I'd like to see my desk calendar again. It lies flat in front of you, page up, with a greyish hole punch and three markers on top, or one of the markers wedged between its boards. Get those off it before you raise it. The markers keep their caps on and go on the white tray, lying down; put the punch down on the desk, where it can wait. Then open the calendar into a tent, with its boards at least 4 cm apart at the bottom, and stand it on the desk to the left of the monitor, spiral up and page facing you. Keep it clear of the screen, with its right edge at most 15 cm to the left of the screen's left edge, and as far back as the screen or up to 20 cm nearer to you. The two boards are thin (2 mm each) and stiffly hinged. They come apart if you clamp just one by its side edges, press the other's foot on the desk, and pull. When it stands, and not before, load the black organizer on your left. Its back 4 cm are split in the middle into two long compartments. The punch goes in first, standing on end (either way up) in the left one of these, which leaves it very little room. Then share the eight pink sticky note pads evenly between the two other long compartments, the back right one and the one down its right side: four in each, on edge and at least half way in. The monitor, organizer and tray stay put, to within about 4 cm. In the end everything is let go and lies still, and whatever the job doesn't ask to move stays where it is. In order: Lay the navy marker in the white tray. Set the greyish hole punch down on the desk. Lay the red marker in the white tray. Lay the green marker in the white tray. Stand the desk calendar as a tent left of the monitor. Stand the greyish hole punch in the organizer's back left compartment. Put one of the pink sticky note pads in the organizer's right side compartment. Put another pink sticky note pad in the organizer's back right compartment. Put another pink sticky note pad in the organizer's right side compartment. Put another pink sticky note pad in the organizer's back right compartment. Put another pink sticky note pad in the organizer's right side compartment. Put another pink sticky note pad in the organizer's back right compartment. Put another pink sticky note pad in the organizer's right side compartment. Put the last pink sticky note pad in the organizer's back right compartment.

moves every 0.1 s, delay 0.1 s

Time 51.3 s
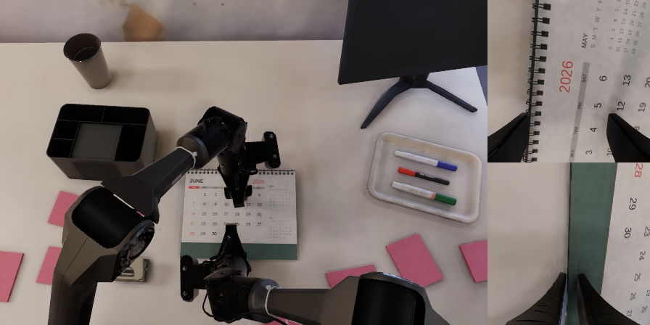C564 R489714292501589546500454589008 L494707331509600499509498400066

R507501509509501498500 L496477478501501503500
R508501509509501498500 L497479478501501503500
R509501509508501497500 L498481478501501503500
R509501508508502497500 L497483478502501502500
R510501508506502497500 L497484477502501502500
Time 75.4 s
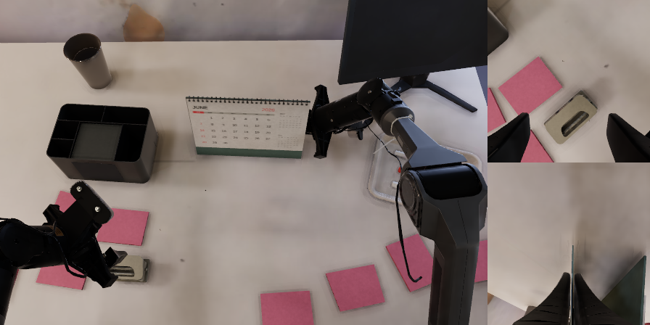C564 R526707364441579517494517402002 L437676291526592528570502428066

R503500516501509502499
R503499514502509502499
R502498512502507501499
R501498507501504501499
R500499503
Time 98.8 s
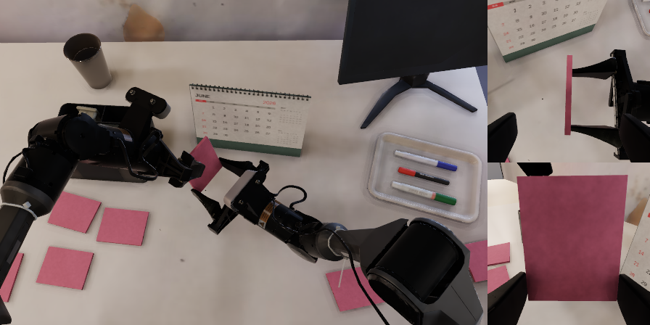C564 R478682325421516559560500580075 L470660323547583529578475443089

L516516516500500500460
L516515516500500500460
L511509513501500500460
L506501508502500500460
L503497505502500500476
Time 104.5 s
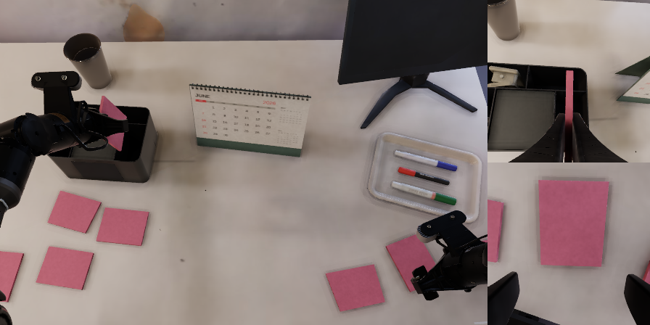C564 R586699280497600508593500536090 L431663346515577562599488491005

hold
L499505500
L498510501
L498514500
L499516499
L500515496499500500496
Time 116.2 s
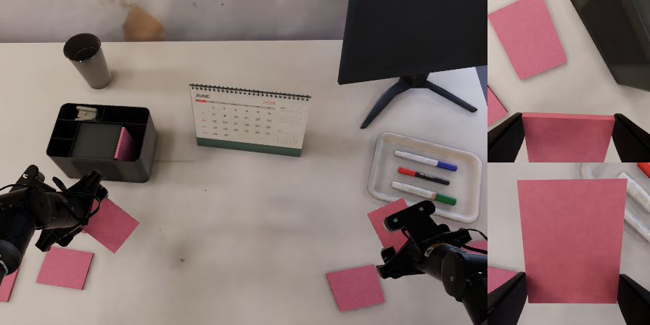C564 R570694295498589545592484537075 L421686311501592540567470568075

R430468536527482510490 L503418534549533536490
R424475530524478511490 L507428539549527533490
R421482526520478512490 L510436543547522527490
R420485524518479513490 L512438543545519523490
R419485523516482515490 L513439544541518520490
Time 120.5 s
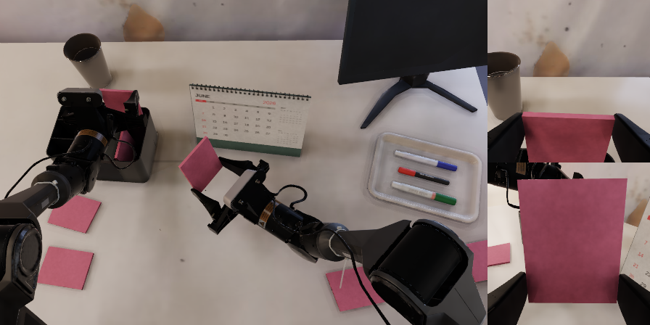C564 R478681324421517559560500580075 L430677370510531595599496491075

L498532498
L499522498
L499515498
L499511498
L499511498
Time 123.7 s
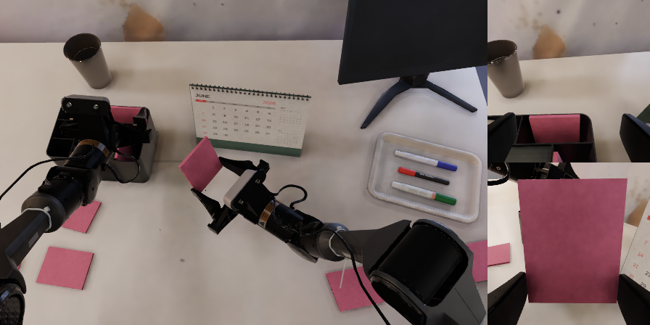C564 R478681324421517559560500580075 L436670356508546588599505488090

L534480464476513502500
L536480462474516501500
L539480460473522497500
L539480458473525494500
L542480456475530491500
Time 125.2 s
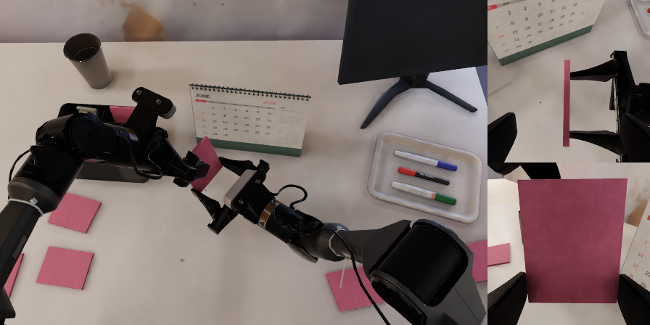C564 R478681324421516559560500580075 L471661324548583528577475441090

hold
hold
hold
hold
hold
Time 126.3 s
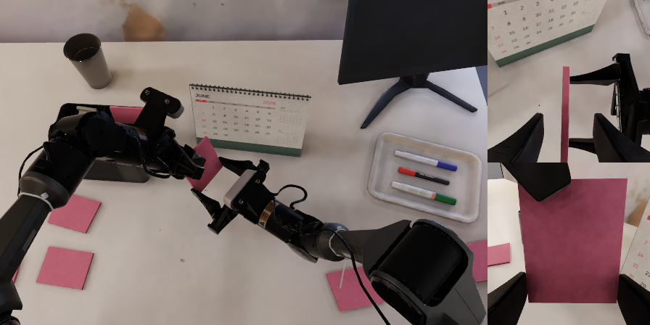C564 R478681324421516559560500580075 L474664325547584527577475442034

L502500506501500500475
L502499504500500500494
L502499504
L502499503
L501500503
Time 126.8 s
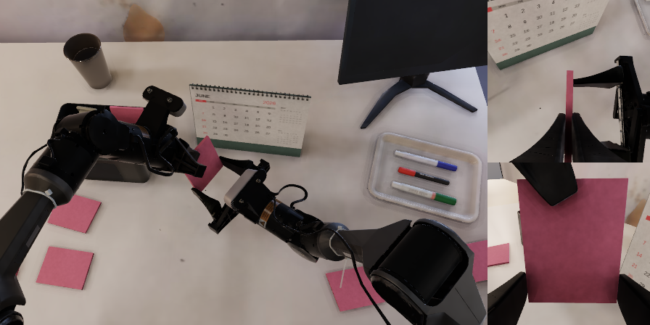C564 R478681325421516559560500580075 L474664326547584528578476442005

R498501498 L501499503
R498500498 L501499502
hold
hold
hold
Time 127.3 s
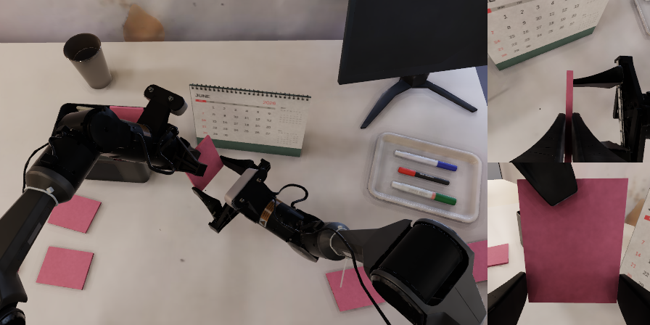C564 R478681325421516560561500580075 L475664327547584527577476441005

R499501499500500499516
R499501499500500499516
R500501499500500499510
R502502502
R502502502
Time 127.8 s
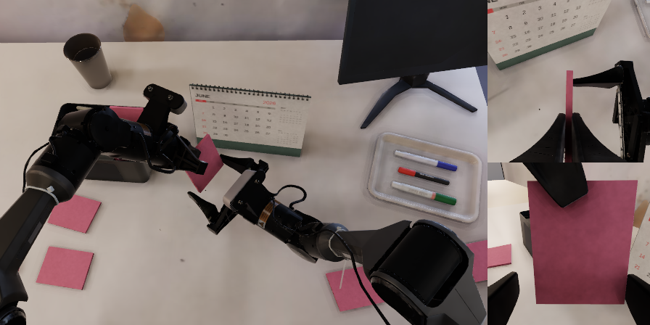C564 R477681324421516559560500580090 L475664327547584528578475443005

R502502501
R501502501
hold
R506500497 L495497503
R511498493 L490494507
R524497484501501497500 L477489514502496500496
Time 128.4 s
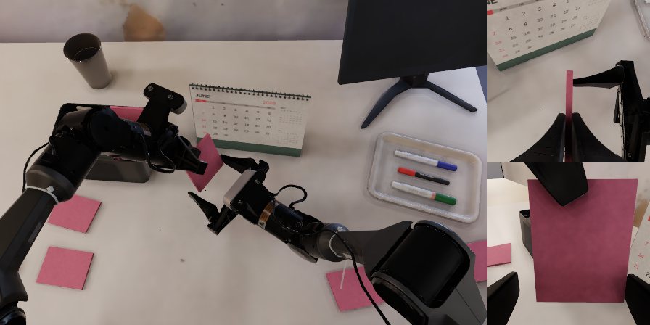C564 R478680324421517559560500580090 L474664328547584528578476442005

R535497477502501494500 L465486519502492501496
R548503474507501480500 L449487521505481502496
R557510473510502467500 L437487522507472503496
R563519471512499456500 L431489522509466504496
R567526471511497450500 L431489523510465504496
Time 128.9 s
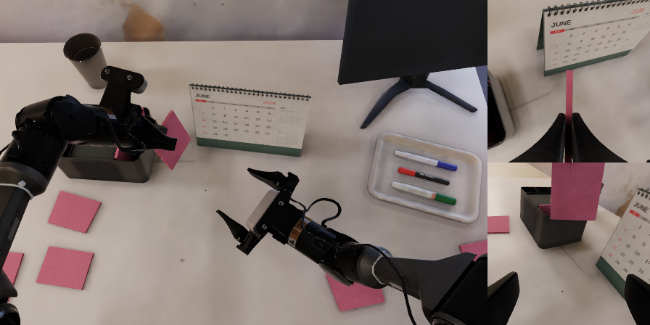C564 R491678315425526561559483579090 L460660336540582541587480455005

R568529470508493450500 L441500520508472504496
R569530469505490450500 L451511516507479503496
R569530468500488453500 L465515510504487502496
R569529466497486455500 L475515507503492501496
R569529465491485458500 L486509504501496500496
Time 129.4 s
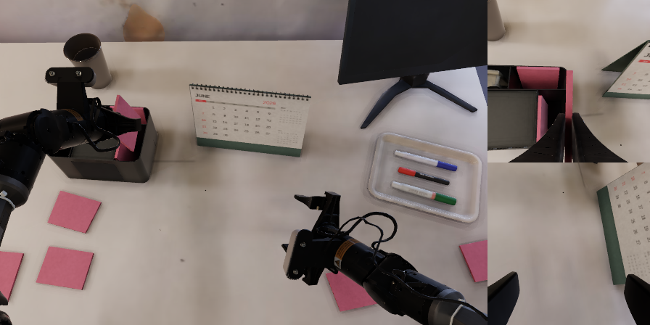C564 R521686301451565558518442579090 L437661345517578561599488488005

R570528465487484459500 L492507501
R569527464477484463500 L497505500
R566524464470487469500 L498504499
R556519467466491479500 L498503499
R547517470464495486500 L498503499
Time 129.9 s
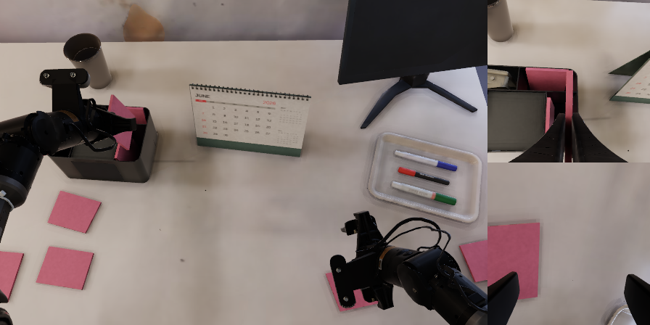C564 R549695288483594531475466591090 L434662346515577562599489490005

R532512477470498493500 L499503499
R521509483477500498500 L499502500
R511505489487501500500
R505503492492501500500
R501503494495501500500
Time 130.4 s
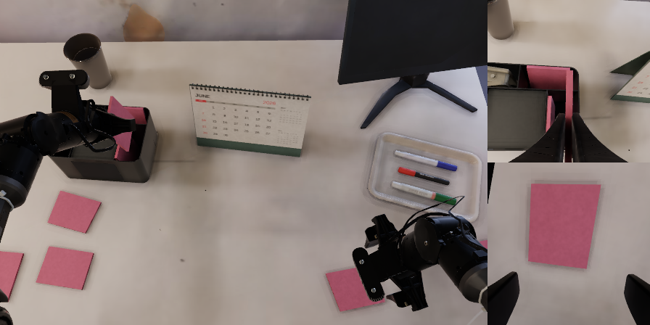C564 R560698282491600501471497596090 L434663346515578561599488491005

R501503496496501500500
R501503496497501500500
R501503496497501500500
R501502497
R501502497
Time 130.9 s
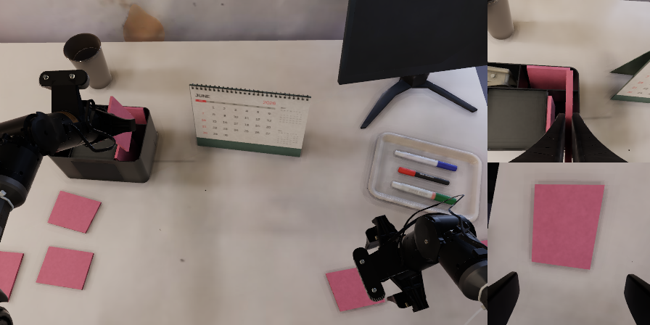C564 R560699281490600498471499596090 L434663346515578561599488491005

R500501498
hold
hold
L499505500
L498510501
L497516500
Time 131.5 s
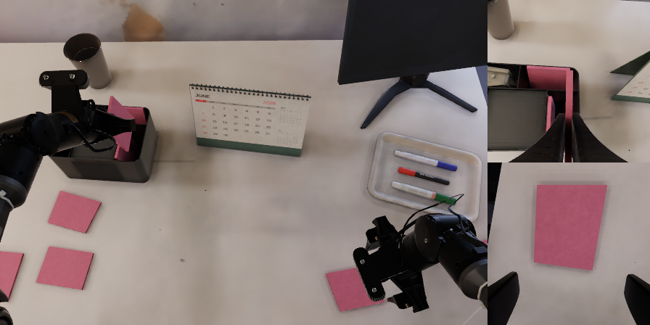C564 R560699280490599497472500596090 L434663346515578561599488491005

L498519499
L498518496
L499515494
L499515498497500501496
L500515503494501501496
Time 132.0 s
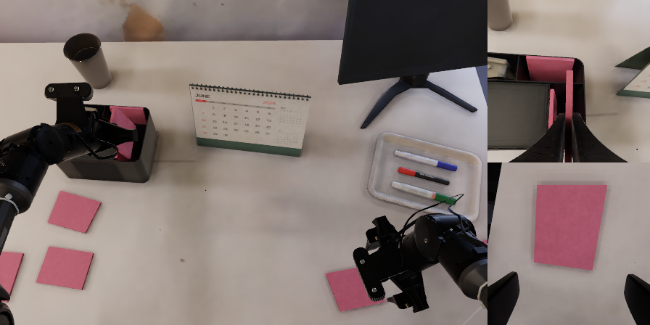C564 R560699280490599497472500596090 L433670345515578561599488491005

L498520507491501501496
L497525508488501501496
L497530506489501501496
L498532503490501501496
L499528501494501501496
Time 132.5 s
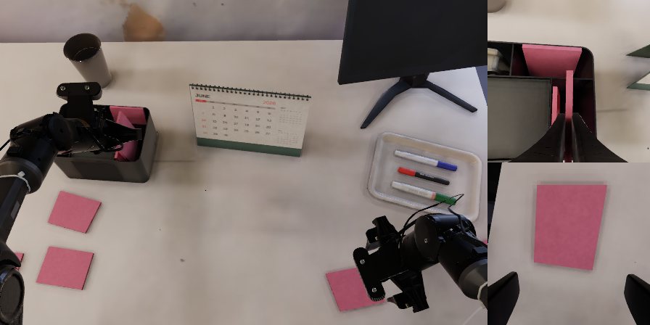C564 R560699280490599497472500596090 L432680348515585551599488491005

L499523501496501501496
L499513501
L500507500
L501502498
L501501498
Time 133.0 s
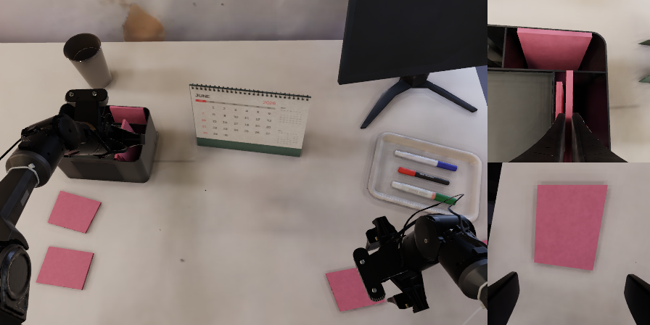C564 R560699280490599497472500596090 L432687349515587547599488491005

L501501498
hold
hold
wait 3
L500500500500500500540
L500499500500500500540
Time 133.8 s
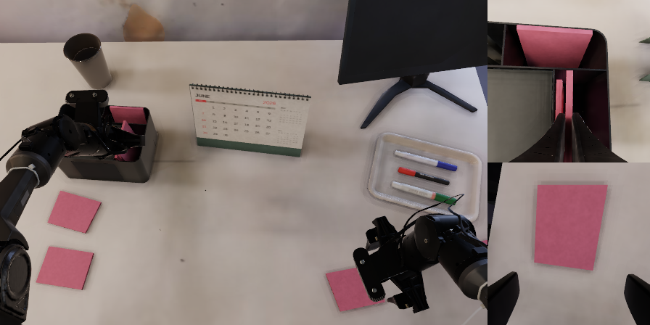C564 R560699280490599497472500596090 L432688348515587547599488491010

L500500500500500500540
L500500500500500500540
L500500500500500500540
L500500500500500500524
L500500500500500500508
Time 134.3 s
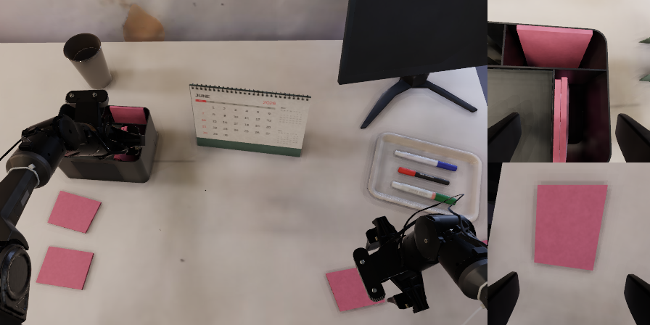C564 R560699280490599497472500596090 L432688348515587547599488491085

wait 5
L499494498
L499488496
L497478489500504504500
L494470483500508507500
L488477475500519518500
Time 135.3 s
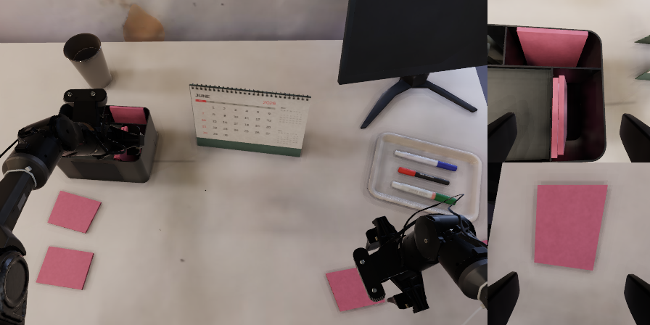C564 R560699280490599497472500596090 L432684346514587547599489489089

L484488469500528526500
L480501463497539534500
L479510459495544539500
L478516459491548538500
L479518461487550537500
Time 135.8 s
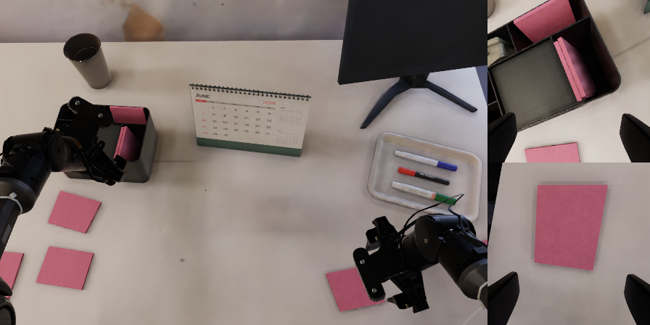C564 R560699280490599497472500596090 L425680334501590544581525448089

L479522464482551533500
L479526466478550530500
L480529468475549524500
L480533470471548520500
L482532473472542515500
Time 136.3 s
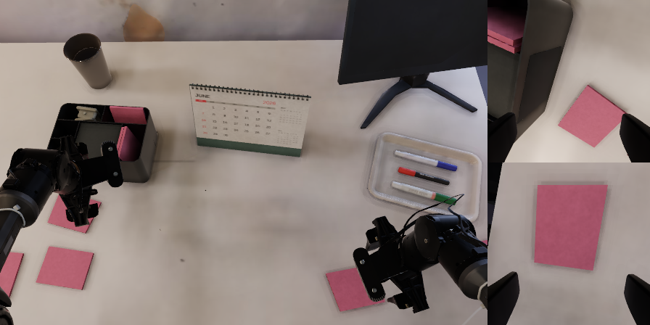C564 R560699280490599497472500596090 L417689322488595527514529405089

L483528475474535511500
L486520481480525508500
L490514486485517505500
L493507491491509503500
L494503494494504502500
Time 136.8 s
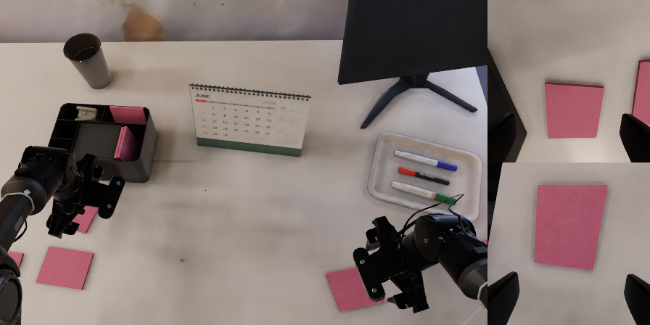C564 R560699280490599497472500596090 L413698316484598509472504404089

L495502495496502502500
L496502496496501502500
L496502496496501501500
L496502496496501501500
L497501496497501501500
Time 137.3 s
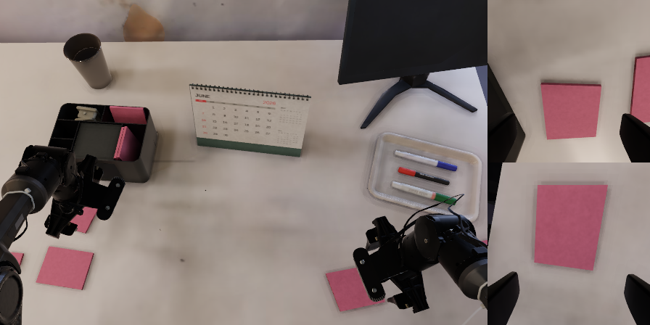C564 R560699280490599497472500596090 L413698315483598507470502405089

L498500497
hold
hold
hold
hold
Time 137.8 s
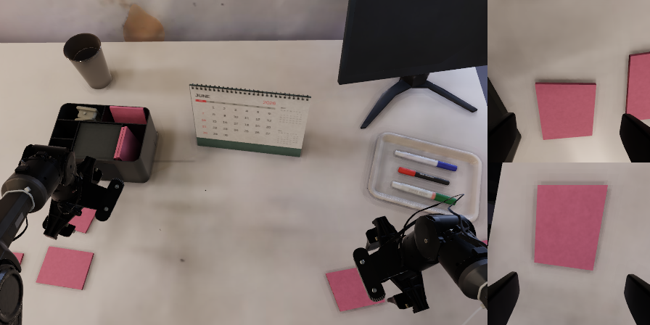C564 R560699280490599497472500596090 L412698314482598505469499405089

R500506499500501500500 L499506501
R500511498500503500500 L498512501
R499523497501506500500 L496524503
R499533498502509500500 L495534505501499500500
R498532500502508500500 L495534505
R498526502502506500500 L496529504
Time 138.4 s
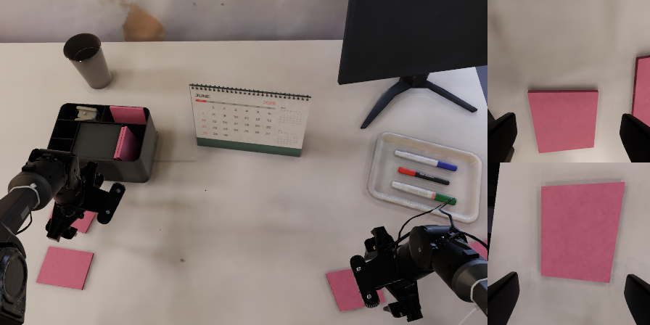C564 R560707277491599495478503597090 L410706315482598503468497405089

R498518504503504500500 L498521503
R499514504503502500500 L499516502
R499511504 L500513501
R499510504 L500511500
R499506504 L500508500
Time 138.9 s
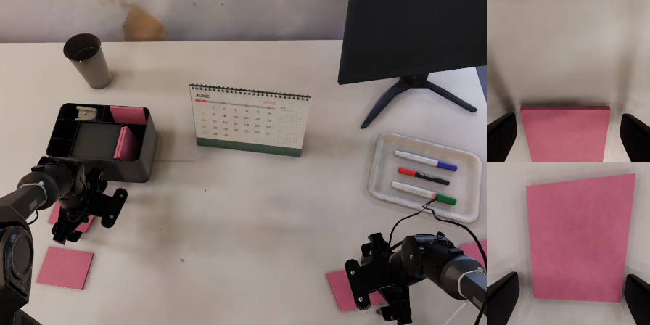C564 R560714277490599497482502598090 L409714315482598503468497405089

R500500500500500500500 L500500500500500500500
R500500500 L500500500
hold
hold
R500500500500500500475 L500501501502500500475
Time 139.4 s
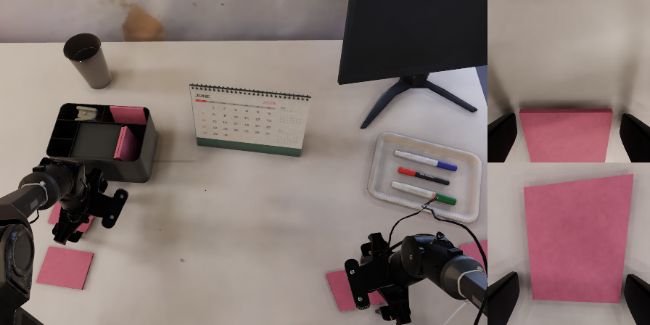C564 R559714277490599497483501598090 L409714316482598503468497405089

R500500500500500500475 L500502501503500499475
R500500500500500500487 L500502501503500499487
R500500500500500500491 L501502500502500499491
R500500500500500500491 L501502500502500499491
R500500500500500500491 L501502499502500499491
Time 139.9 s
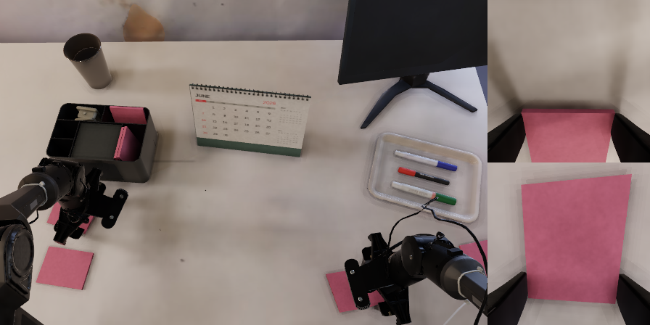C564 R559714277490599497483501598074 L409714316482598504469498405074

L501502499
hold
hold
hold
hold
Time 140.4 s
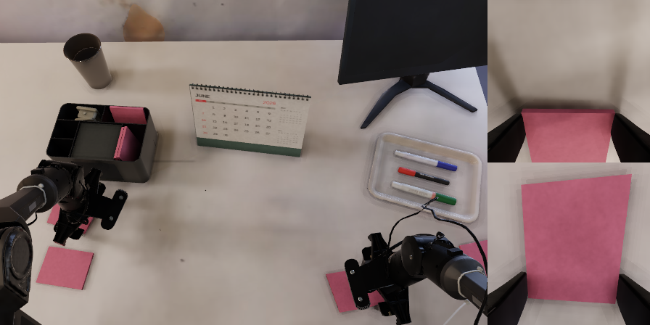C564 R559714277490599497483502598074 L409714316482598505468499405074

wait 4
R500493500 L500495500
R500487500 L500489500
R494475507508505501490 L501477499505493499490
R488466516516510502490 L503465500510485498490
R480460524523519507490 L504454499518472495490
R475457529526525511490 L505450497524462491490
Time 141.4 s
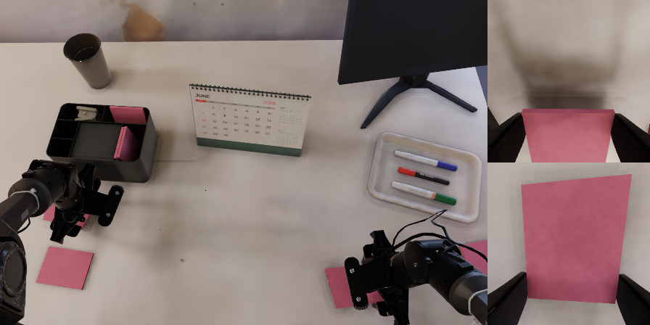C564 R557707278488599506490493599074 L409707317483598513475508403074

R471455533524529517490 L506445496530454486490
R469454536522531521490 L507441498534451482490
R463454539520530526490 L508438501538451478490
R457454541518529529490 L508436503540452475490
R443462543518518530490 L509436505540456471490
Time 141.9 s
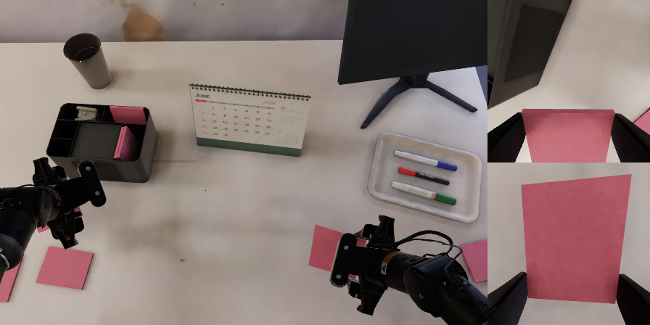C564 R547694287478591535529471591074 L410687315484591539532542415074

R431470544518508529490 L509437506541460469490
R423477545518502529490 L514445514541470469490
R421480544516500529490 L518451522541478470490
R420478543514499531490 L524457531541487469490
R420477541513499533490 L528458536541493468490
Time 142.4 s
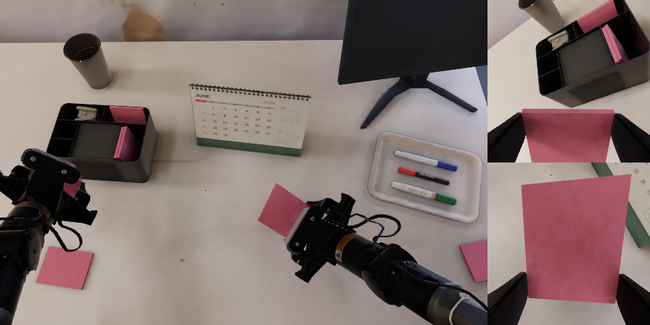C564 R519688304454569556554472579074 L414665319486562577586547479074

R419477539511497536490 L530458537538498466490
R420476537510497538490 L530458537535500463490
R427475533508496538490 L527469546524503467490
R435475529507495536490 L524478554515506475490
R451477520506495529490 L519486561506505485490
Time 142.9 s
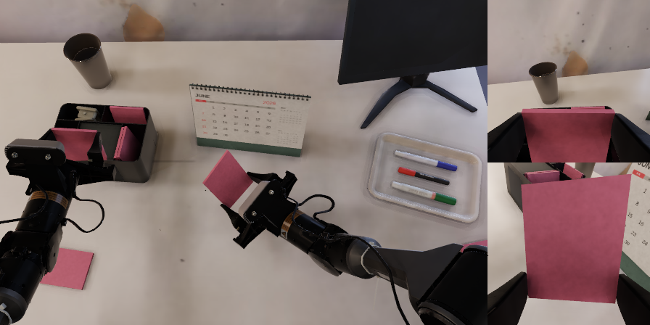C564 R489687320431538561563490577074 L424654335500527596599510497074

R465478513506495522490 L516490563502505492490
R479480506505497514490 L513494564500503497490
R488481503504498509490 L511497563499503498490
R492483501504498506490 L510506551497502499490
R494483501504498505490 L508516539495501498490
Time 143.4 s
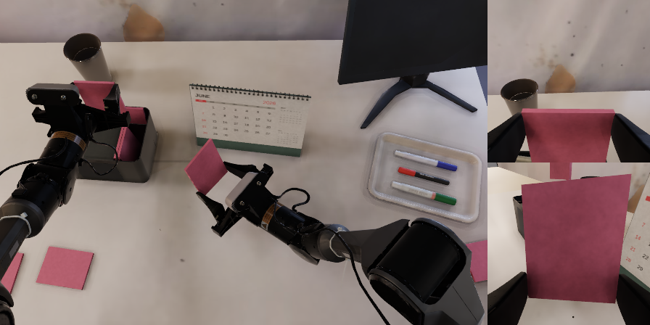C564 R480686324423523560561500579074 L428655359506526596600501493074

R494484501504498505490 L508519523495501499490
R494484501504498504490 L506517513496501499490
R495486500504499504490 L506506506
R497491500502500502490 L505497505
R499494500 L505492504
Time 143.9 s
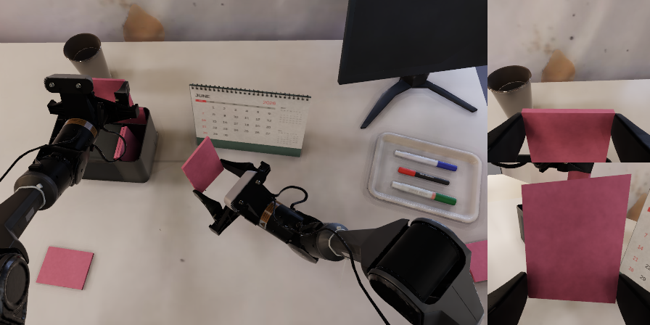C564 R478683324422518559560500580074 L429665368507534594600501493074

R500496501 L506491504
R501498501 L506491504
L506491504
L504493503
L502496501
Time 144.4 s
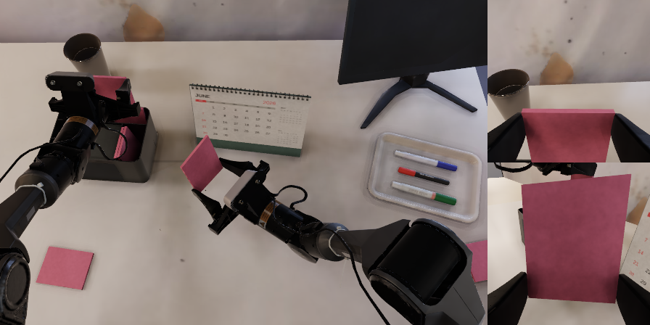C564 R478682324421517559560500580074 L429664369507533594600501492074

L501498500
hold
hold
hold
hold
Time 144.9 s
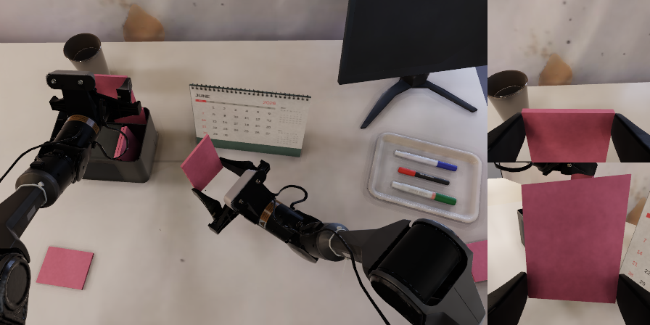C564 R478682325421517560560500580074 L430663369508533594600500492074

L500504500
L500510499
L500516499
L500522499
L501525499
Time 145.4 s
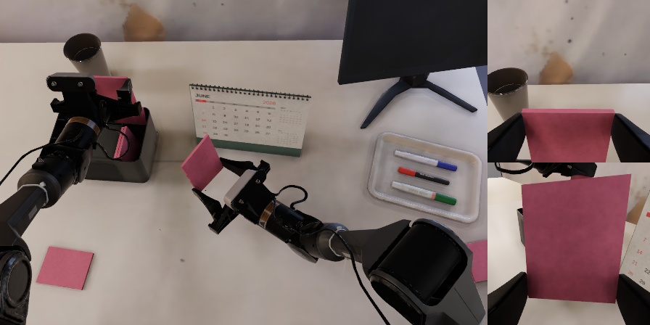C564 R478682325422517560561500580074 L430665369507533594600499493074

L501524499
L501526499
L500529499
L500532499
L501533498
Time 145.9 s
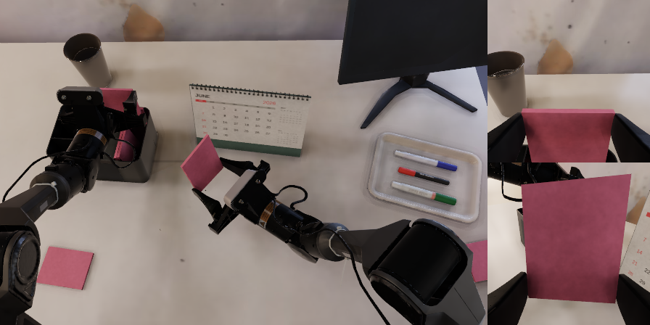C564 R478682325422517560561500580074 L430676369508533594600499493074

L501528498
L501523498
L500514498
L500507498
L500504498
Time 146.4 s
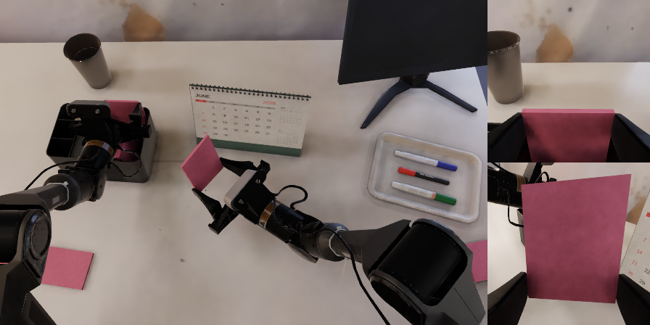C564 R478682325422517560561500580074 L430685369508533594600499492074

L500503498
L500503498
L500503498
L500503498
L500503499
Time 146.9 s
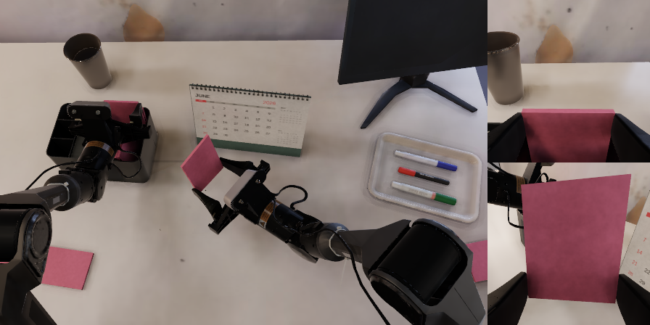C564 R478682325422517560561500580074 L430685369508533594600499492074

hold
hold
hold
hold
L500500500499501500517
L500500500499501500517
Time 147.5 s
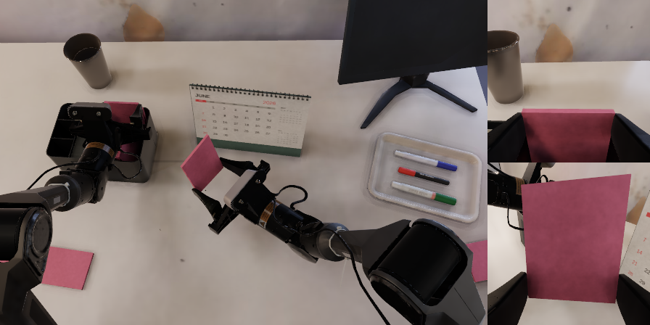C564 R478682325422517560561500580074 L430686368508533594600500492077

L500500500499500500510
hold
hold
hold
hold
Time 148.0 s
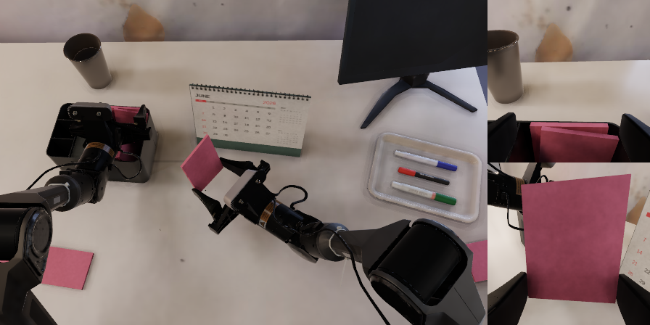C564 R478682325422517560561500580074 L430686368508533594600500492089

hold
L500498500
L500497501
L500493498
L500488495
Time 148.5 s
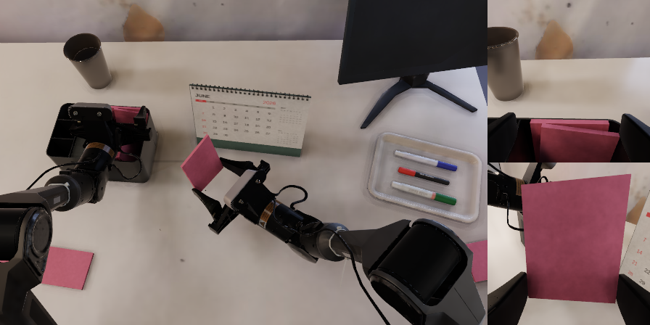C564 R478682325422517560561500580074 L430686368508534594600500492089

L499478489
L499472482
L504470475496500503500
L509470470492500506500
L517478468486502507500
